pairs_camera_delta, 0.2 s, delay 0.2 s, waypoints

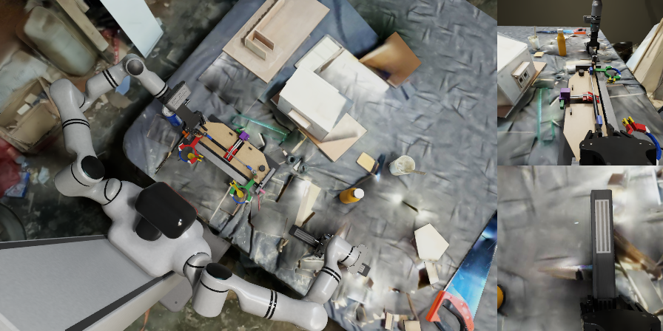R 272 304 1269, -1 17 99, -50 86 -15, 54. L -170 -129 1212, 57 56 60, -62 77 -14, 17. Camera 1321, 0 -17 -98

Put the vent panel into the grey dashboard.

R: position x=+0 y=+1 z=+6 rotation rx=+0.4 ry=+0.1 rz=-0.5 grip=-3 | L: position x=+0 y=-1 z=+0 rotation rx=+0.5 ry=-0.4 rz=-0.1
